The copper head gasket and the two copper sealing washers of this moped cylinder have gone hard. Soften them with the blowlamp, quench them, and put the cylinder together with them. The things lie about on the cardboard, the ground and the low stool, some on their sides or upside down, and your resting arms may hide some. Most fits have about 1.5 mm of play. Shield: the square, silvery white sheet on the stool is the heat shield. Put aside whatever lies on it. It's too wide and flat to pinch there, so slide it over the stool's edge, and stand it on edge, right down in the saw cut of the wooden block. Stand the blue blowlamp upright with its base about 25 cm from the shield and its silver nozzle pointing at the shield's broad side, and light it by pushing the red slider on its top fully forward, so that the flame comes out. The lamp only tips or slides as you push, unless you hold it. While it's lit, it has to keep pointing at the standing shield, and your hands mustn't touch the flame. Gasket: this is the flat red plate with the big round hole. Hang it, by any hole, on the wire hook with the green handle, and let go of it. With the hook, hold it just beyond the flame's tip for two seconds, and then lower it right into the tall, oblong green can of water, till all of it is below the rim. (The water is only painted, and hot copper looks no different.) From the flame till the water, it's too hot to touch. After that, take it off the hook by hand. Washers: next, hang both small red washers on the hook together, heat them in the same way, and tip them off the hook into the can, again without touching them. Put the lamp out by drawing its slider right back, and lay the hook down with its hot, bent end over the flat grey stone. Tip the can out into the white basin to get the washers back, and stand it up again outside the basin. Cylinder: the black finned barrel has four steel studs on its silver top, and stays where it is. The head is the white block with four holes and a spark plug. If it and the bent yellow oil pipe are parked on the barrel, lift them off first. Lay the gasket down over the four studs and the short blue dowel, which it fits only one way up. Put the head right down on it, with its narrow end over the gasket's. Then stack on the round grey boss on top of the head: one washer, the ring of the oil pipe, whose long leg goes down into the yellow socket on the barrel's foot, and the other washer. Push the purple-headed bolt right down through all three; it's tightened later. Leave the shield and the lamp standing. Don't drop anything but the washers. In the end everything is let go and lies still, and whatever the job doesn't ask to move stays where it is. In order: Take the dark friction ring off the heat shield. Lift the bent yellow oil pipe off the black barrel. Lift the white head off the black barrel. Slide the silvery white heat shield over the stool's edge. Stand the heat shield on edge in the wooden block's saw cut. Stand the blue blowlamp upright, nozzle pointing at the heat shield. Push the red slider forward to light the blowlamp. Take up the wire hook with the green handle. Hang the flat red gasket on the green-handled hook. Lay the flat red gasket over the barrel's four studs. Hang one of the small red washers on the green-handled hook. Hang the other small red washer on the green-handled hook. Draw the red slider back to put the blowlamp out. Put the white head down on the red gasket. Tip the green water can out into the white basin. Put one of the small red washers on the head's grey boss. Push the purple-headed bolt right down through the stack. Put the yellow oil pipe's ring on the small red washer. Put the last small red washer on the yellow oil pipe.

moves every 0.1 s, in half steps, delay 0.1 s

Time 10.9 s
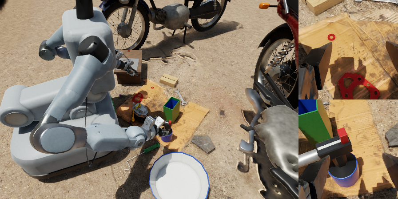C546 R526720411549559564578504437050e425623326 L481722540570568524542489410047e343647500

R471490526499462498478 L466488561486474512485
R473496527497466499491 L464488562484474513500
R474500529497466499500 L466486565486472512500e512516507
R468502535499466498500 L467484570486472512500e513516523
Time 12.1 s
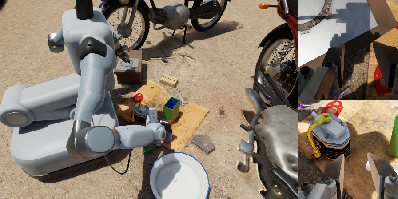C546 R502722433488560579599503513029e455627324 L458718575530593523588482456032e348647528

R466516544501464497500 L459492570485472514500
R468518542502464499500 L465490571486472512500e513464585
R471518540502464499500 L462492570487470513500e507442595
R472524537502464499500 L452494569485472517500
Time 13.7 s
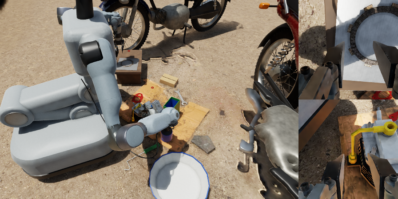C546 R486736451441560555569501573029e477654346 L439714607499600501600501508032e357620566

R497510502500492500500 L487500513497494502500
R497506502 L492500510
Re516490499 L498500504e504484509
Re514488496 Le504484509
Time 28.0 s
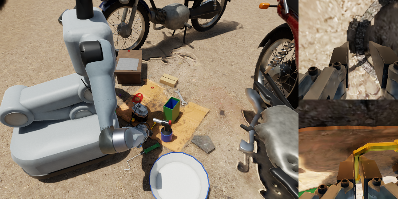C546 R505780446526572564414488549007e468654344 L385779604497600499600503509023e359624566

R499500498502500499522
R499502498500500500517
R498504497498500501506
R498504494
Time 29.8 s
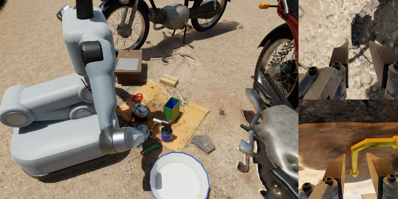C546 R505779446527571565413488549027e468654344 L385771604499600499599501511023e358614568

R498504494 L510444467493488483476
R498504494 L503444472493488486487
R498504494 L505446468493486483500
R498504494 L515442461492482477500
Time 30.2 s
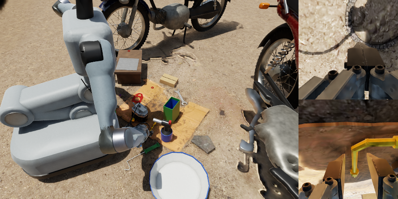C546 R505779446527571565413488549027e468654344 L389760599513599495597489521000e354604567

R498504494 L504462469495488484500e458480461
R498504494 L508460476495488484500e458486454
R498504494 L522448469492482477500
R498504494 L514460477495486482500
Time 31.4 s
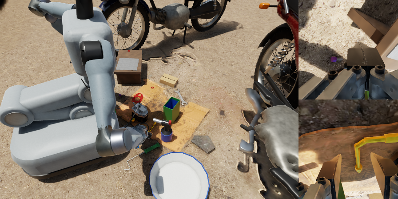C546 R502772437525576560421480558052e468645336 L407730581555583495572455553000e333594539

R497460492499526524507 L554458477499490484500e480506451
R497464499499526524500 L555458478498492487500e482512450
R497464499499526524500 L561458484501494487500
R498462504499526524500 L566458488502496489500
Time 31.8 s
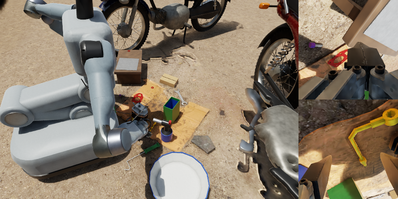C546 R501765436521581555439467572058e467640333 L417721577563577498564449558000e330595532

R498464504499528524500 L562460486501496490500
R498464508499528524500 L562460488502498492500e490518466
R497466509496526524500 L560462489503498493500e489526462
R500466514496526524500 L567460497506498494500
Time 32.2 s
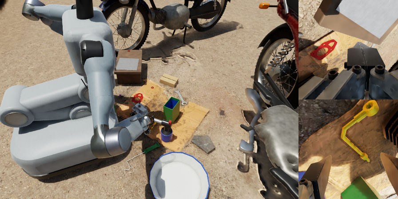C546 R499759436515586549463459583058e467639331 L429714575567574501559445559000e329596528

R498464518496526524500 L567462497506502494500
R498464523496526524500 L568464498507504496500
R499464527496528524500 L568466501507506500500e501536494
R503466529496528524500 L569466503507510500500e503546498
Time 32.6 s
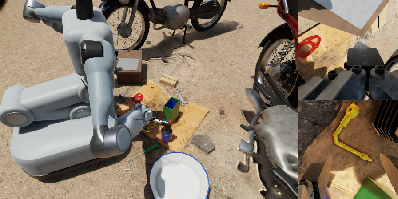C546 R497753439507590543489458590058e466641333 L442708574568573502560442556000e330600528

R502466532496526524500 L571464513509510499500
R503466534495526522500 L562472514509510503500
R502464537495528522500 L555476512509510503500e513542520
R502464539494528523500 L555482514509514506500e518554524
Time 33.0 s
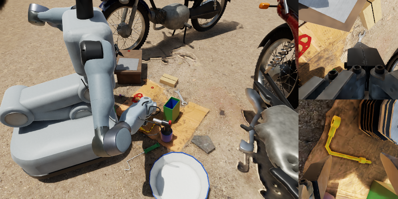C546 R495747445498592538515463592058e466648338 L454703577567575502565441548000e332607534

R503466541493526522500e497552543 L564484525513516508500
R503466546493526522500e498554549 L563496535517522511500
R499468546492528524500 L554510539515526516500e549534583
R503468548491528523500 L537530545515526519500e555534576
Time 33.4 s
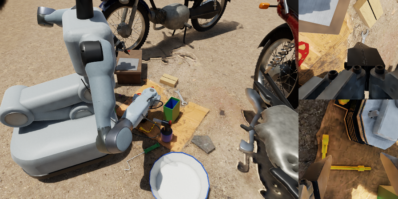C546 R493741453487594533539474588058e466657347 L465703582559581499577444531000e340613546

R503470548489526524500 L535536549515528516500
R500472548491524523500e547526550 L518544546514526517500
R503476541490520518500e557510537 L509540539511520517500e547506553
R501484528490514514500 L505536530509516513500e536512536
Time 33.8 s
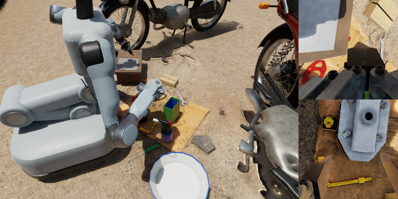C546 R492736462477593529557489581058e472664356 L470711590549587497587451511000e350616560

R500492519495508508500 L507520517506508506500
R500494514497506507500e538490506 L503516515504506507500
R497492514495508508500e548484504 L502518513504508507500
R505494511494506506500 L504514517504510507500e520506516
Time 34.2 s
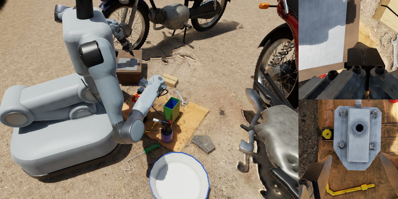C546 R491733466473592528562495578058e479664360 L472714593545589497589455503000e355616565

R499496510494506506500 L500514512504508507500e514510510
R498496511496506505500e537486505 L504512514505506504500
R498494511497506507500e545478499 L502512511503506505500
R505496504496504505500 L500512512503504505500
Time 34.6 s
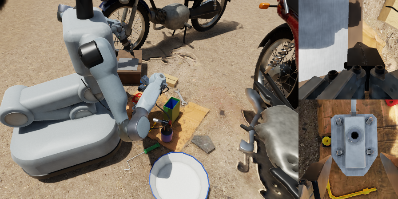C546 R490732469469591527566500575058e485662362 L472717595541591497591458497000e358616568

R504496507496504505500 L502510511503506505500
R501498504e520490501 L500508507
Re517488496 L501502504e501508497
R503504493 Le496510493
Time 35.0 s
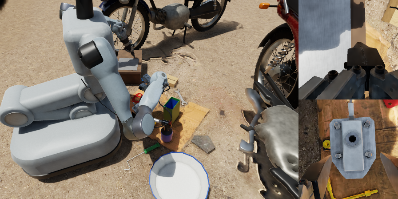C546 R490731470467591526567503575058e489661363 L473719596539592497592460494000e360616570

R501502497
hold
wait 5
R496518501499502498500 L509520499
R491536504499502496500 L519540497
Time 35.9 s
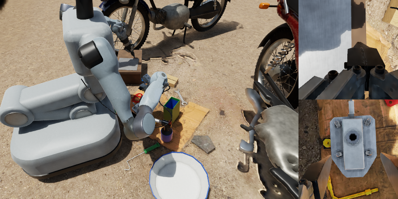C546 R491732470469591526567502574058e489661363 L473720596540592497592460494000e362617571

R480548506 L522552500
R478548507499500498500e503500505 L522552500e531522515
R486530504e513494501 L511532502e514528500
R489526502 L510520501499498498500
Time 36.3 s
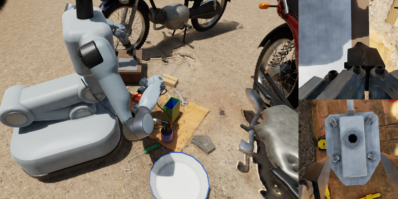C546 R488741471471592526568501573058e489662364 L477729595539592497592460494000e367619574

R493530507 L509516503
R486530512 L507518503
R485526510 L507512503
R488522508 L507510503
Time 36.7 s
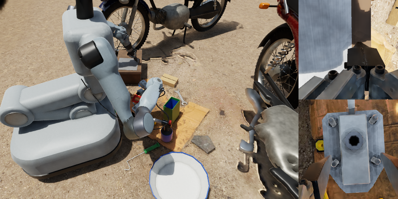C546 R487746473471592525568501573058e489663365 L479732595540592497592460494000e368622574

R491518504 L507508503e500518493
R491514504e505500504 L505508504e499518491
R490514507e506500506 L504506502
R493512504 L502506503
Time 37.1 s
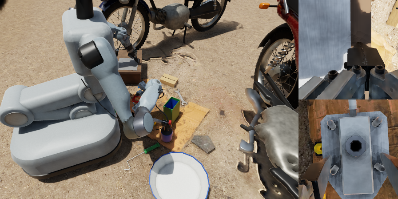C546 R485750474471592525568501573058e488663367 L480733595540592497591460495000e369624573

R494512506 L503508501
R496508505 L501506502
R495504503500500500460
R495500503500500500460
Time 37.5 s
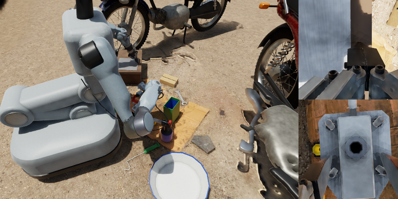C546 R485751474471592525568501573049e489664367 L480734595540592497591460495000e370625573

R495500503501500502460
R495498503501498502466
R495498503501498502466
R495498503500500500465
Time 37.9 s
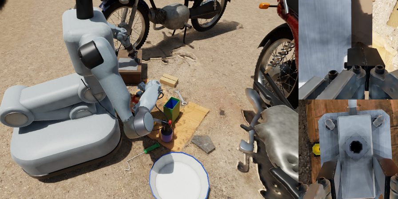C546 R485751474471592525568501573036e489664367 L480735596540592497592460495000e370625573

R495498503
R495498503
R495498503
R495498503
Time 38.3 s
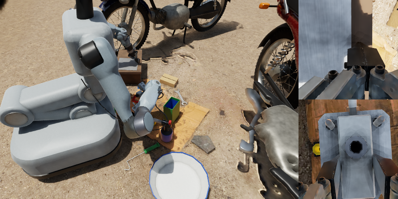C546 R485751474471593525568501573036e489664367 L480734596540592497591460495000e370625573

R497500502
R497500502
R497500502
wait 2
L502502499
L502504499
L502506499
L502508499
L504508499
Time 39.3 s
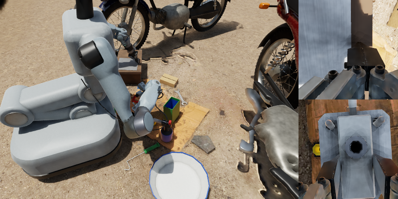C546 R485751474471593525568501573036e489664367 L480735596540592497591460495000e370626573

L504508499
L502508499
L502508499
L503506498
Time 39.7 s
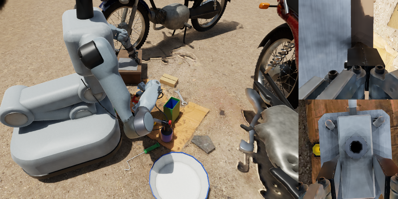C546 R485751474471593525568501573036e489664367 L482737596540592497591460495000e371628573

L501508497
L499512498
L500500500
L500500500500500500500
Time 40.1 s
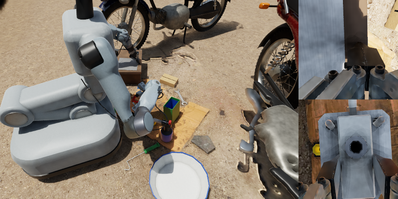C546 R485751474471593525568501573036e489664367 L483737596541591497591459495000e371629573

hold
hold
L487502499
L476504499
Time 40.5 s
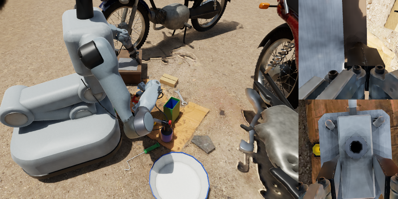C546 R485751474471593525568501573036e489664367 L483737596541591498591459495000e371628573

L471508500
L469506501
L465506501
L464504500
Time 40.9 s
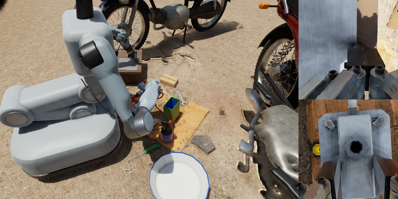C546 R485751474471593525568501573036e489664367 L478736597542591498591458494000e368625572

L464504500
L464504500
L467508500
L473508499
